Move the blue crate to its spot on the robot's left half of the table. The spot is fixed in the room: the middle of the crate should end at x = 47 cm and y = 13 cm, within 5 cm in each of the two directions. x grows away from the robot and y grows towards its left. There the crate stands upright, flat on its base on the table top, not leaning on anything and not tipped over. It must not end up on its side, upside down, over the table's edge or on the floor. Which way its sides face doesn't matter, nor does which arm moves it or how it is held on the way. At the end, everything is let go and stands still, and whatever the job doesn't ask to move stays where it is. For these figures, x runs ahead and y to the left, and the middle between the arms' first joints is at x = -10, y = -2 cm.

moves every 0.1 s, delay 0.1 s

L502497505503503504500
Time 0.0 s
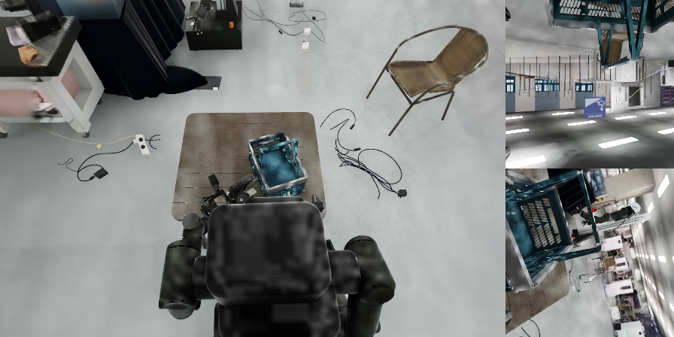C558 R542787406492509599597522506107e569758273 L500763403582501558501400501107e437760293

L503495510507505508500
L503491516510507511500e474491533
L504491518511509513500e471487540
L503493520513510515500
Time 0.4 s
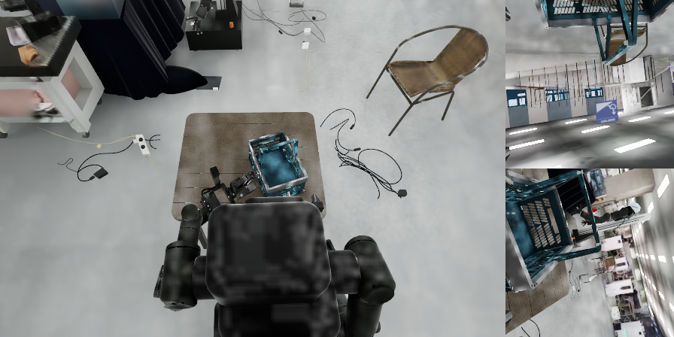C558 R542787406492509599597522506107e569758273 L501762407585506552512401490107e432758301

L504492521513510514500
L504492522512509514500
L503493523512509514500
L503494522512509513500
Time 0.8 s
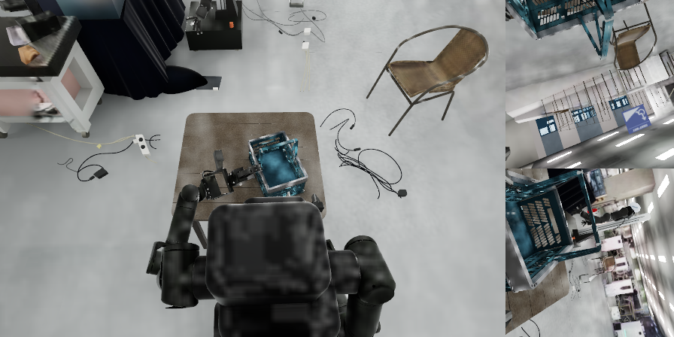C558 R542787406492509599597522506107e569758273 L503760415590517540531410469107e425751319

L503494523512509514500
L504495522512509514500
L504495523513510514500
L503497522512510514500
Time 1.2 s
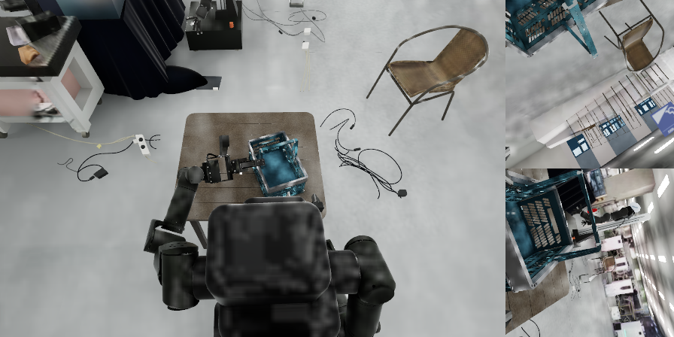C558 R542787406492509599597522506107e569758273 L505759423591527532541422452107e423743332

L503497522512509514500
L503498522512509514500
L504499522512509513500
L504499523513509513500
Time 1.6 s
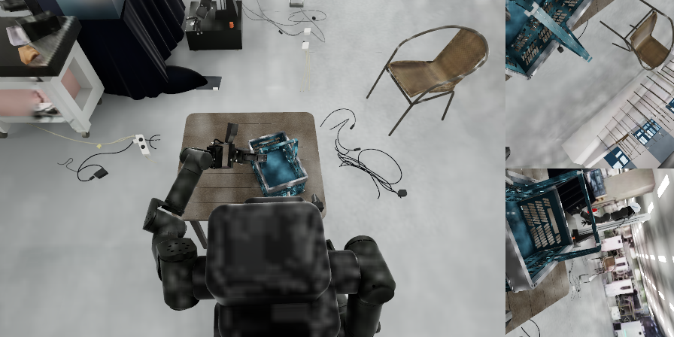C558 R542787406492509599597522506107e569758273 L505759432587542525547443433107e424732345

L506500522512509514500
L507501521512509514500
L507501521512509513500
L507504520512509514500
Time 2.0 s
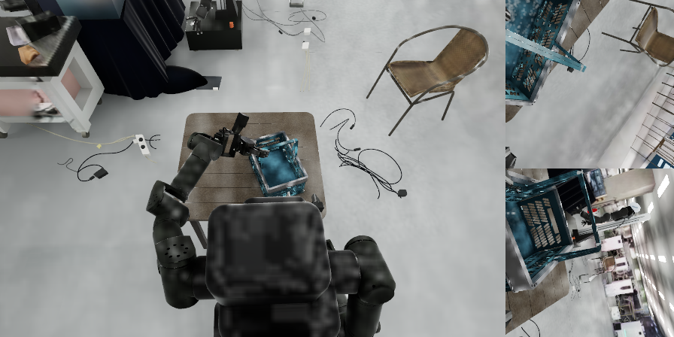C558 R542787406492509599597522506107e569758273 L507760440582553522547462420107e428724353

L508504519512509514500
L506501511507506508500
L505502509506505506500
L504506510507505508500
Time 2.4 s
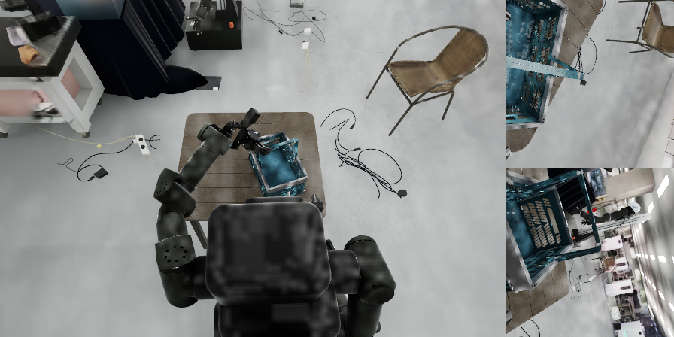C558 R542787406492509599597522506107e569758273 L509762447574563522542482411107e434717358

L507506509506505508500
L505502506504504505500
L504502504504503504500
L504504504504503504500
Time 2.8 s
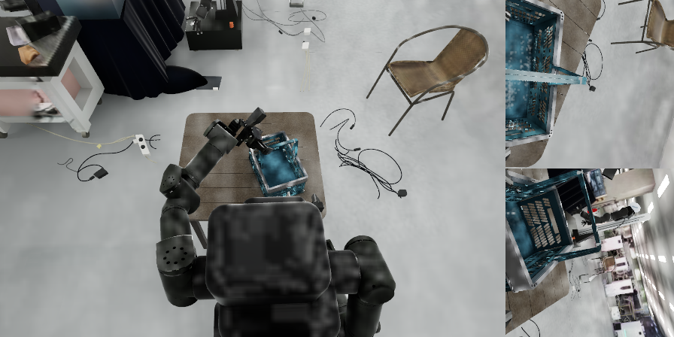C558 R542787406492509599597522506107e569758273 L511764449570568522538491408107e438715360

L505505504504503505500
L505505504504503505500
L505504503504503504500
L503502502503502503500e502494503
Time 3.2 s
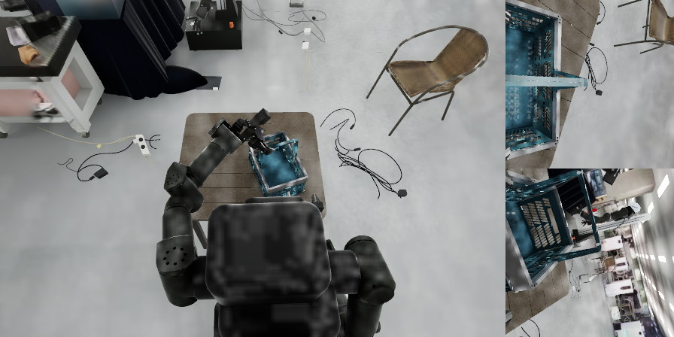C558 R542787406492509599597522506107e569758273 L512766451566571523534498406107e441713361

Le500494502
L498499501
L497500501
hold
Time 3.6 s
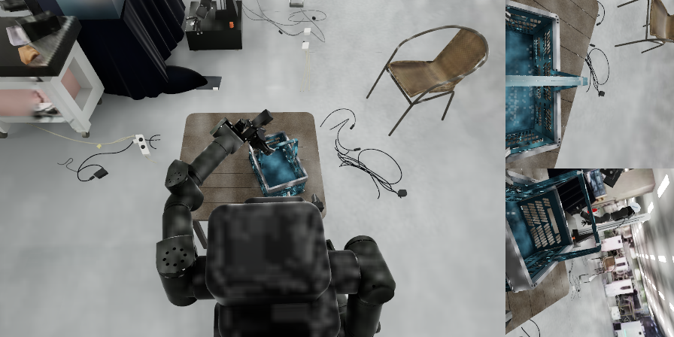C558 R542787406492509599597522506107e569758273 L513766451565572523533501406107e442712362

hold
hold
L504507503499500500482
L509513505499500500482
L514518506500499500465
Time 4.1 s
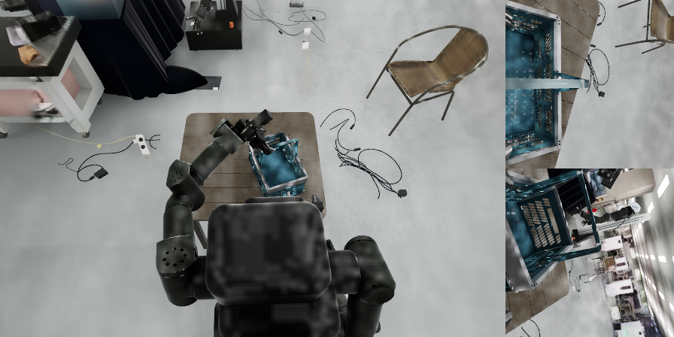C558 R542787406492509599597522506107e569758273 L514769452565572523534500406093e445712362

L515520506500499499474
L511519503499500500463
L508516500499500500475
L505507500500500500460
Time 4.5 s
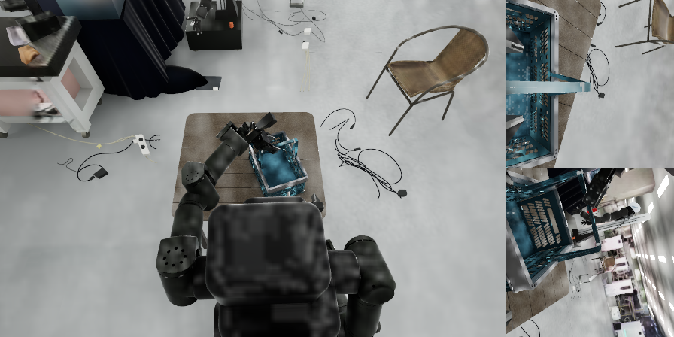C558 R542787406492509599597522506107e569758273 L518775454566572524534500406056e454712362

L502502500500500500460
L501501499500500500462
L501501499500500500479
L500501500500500500490
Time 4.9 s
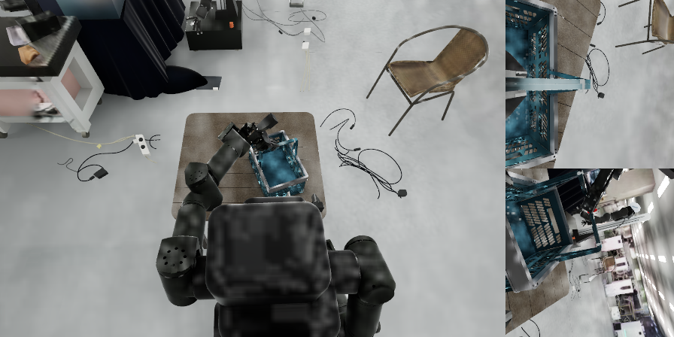C558 R542787406492509599597522506107e569758273 L519776454566571524534500406012e457712362

L499501500500500500490
L499501500500500501490
L500494499
L500487500
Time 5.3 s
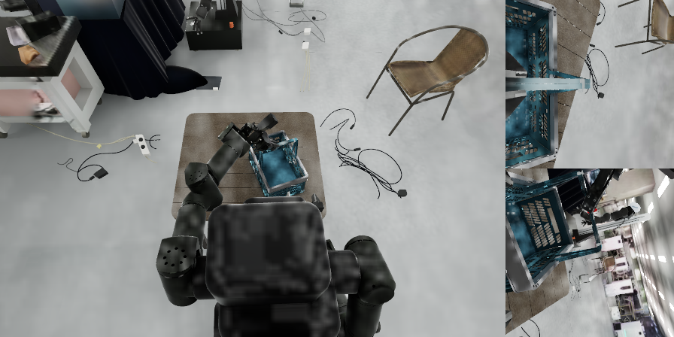C558 R542787406492509599597522506107e569758273 L519776454565572524534500406012e456712362

L490478498
L482471496
L486478498
L495490501e489494502
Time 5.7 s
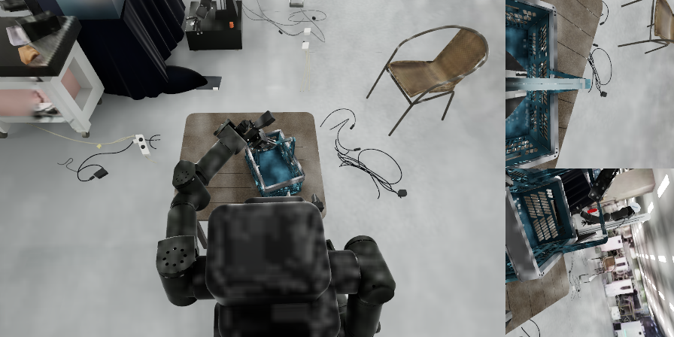C558 R542787406492509599597522506107e569758273 L514770452564573523534500406012e447712362

L503494501e498494502
L502495502
L501495503
L501496501
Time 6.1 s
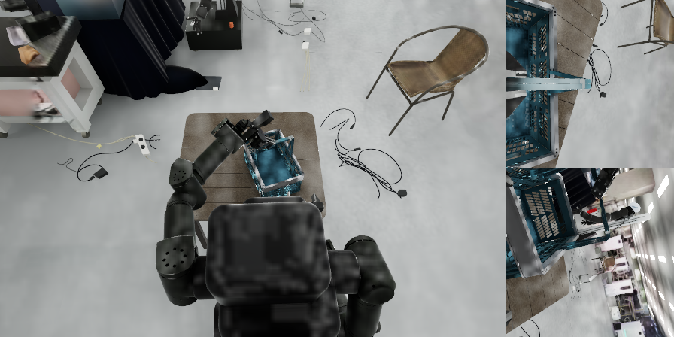C558 R542787406492509599597522506107e569758273 L513769452565573523534500406012e444711363

L502496501
L502497501
hold
hold
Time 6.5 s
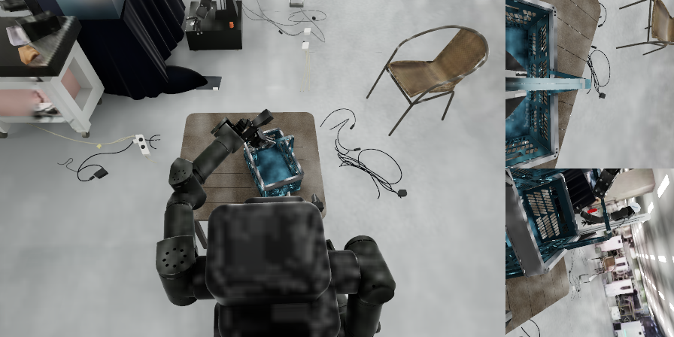C558 R542787406492509599597522506107e569758273 L513768453565572524534500406012e443711363

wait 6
L486500495
L472499490
L460502490
L460503490
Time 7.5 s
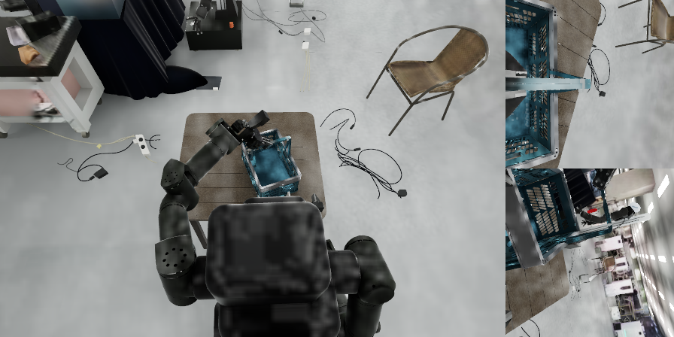C558 R542787406492509599597522506107e569758273 L508767450565572523533500406012e436711361

L465501489
L466501489
L464502489
L465502489
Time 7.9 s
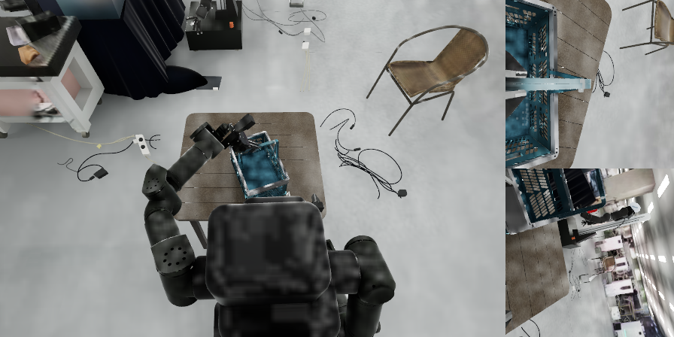C558 R542787406492509599597522506107e569758273 L494767445565572524534500406012e423712356

L465503489
L465503489
L465504490
L466506490
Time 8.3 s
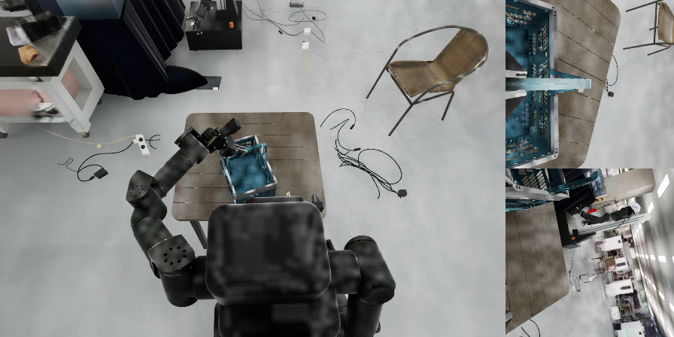C558 R542787406492509599597522506107e569758273 L481768441565572524534500406012e412712350

L470507490499499499490
L473508490
L478506492
L484508495
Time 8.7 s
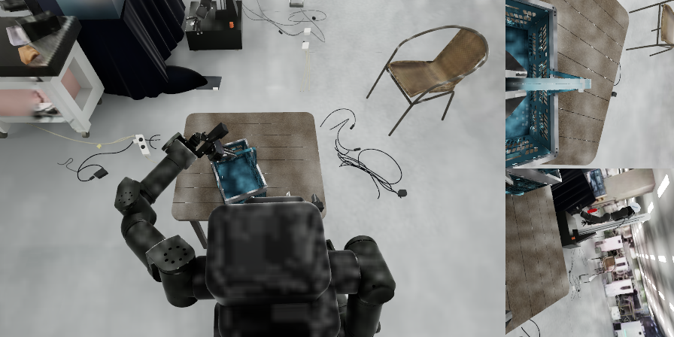C558 R542787406492509599597522506107e569758273 L470770437565572524534500406012e405713345

L490510497
L492511497
L492509497
L492509497
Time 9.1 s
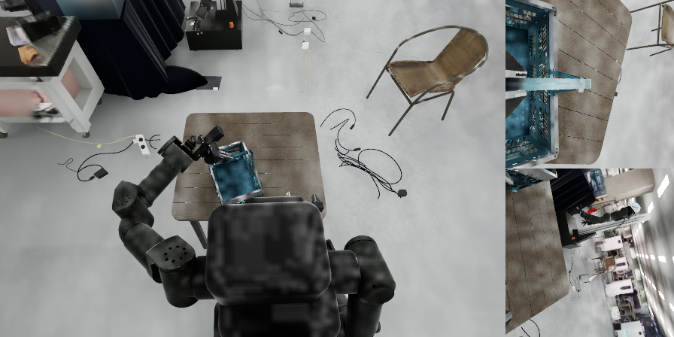C558 R542787406492509599597522506107e569758273 L467773436566571524534499406012e403714343

L493508498
L495507498
L496507499
L497508499
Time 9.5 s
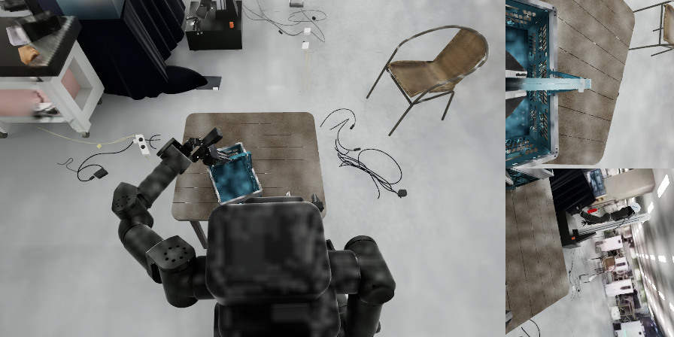C558 R542787406492509599597522506107e569758273 L465775435566571524534499406012e403714343

L498506499500500501516
L500504498500500500516
L499504498499500500513
L498504498
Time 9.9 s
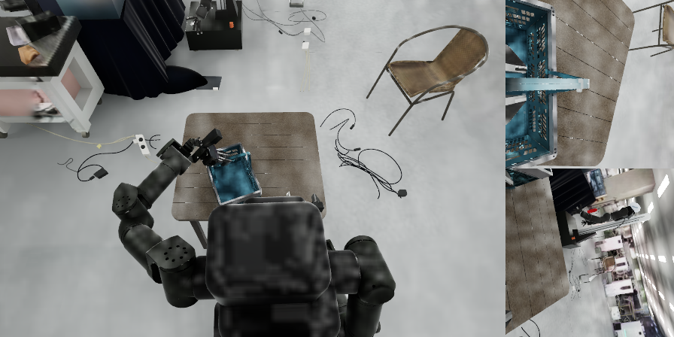C558 R542787406492509599597522506107e569758273 L465775435566571524534500406024e403715342

L498504498
L498504498
L499503499
L499502499
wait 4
L500501500500500500474
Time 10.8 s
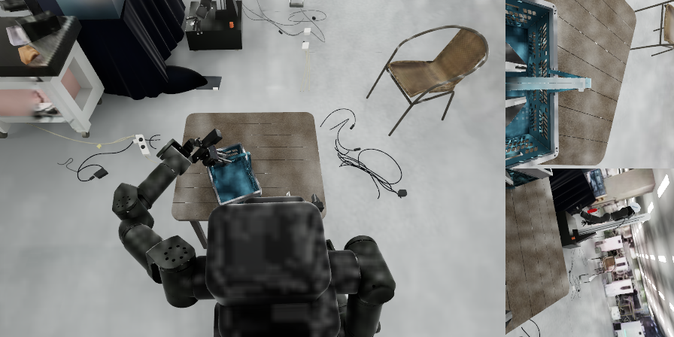C558 R542787406492509599597522506107e569758273 L465776435566571524534499406026e403715342

L500501500500500500474
L500500500500500500485
L500500500500500500490
L500500500500500500490
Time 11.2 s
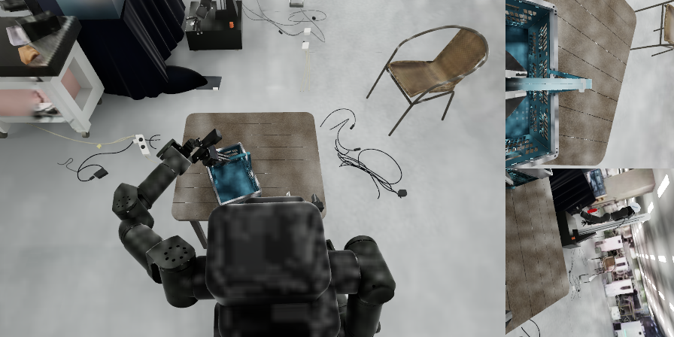C558 R542787406492509599597522506107e569758273 L465776435566571524534499406012e403715343

L500500500500500500490
L500495502
L500489504
L500490509
L501493512
L502494512
L502494508
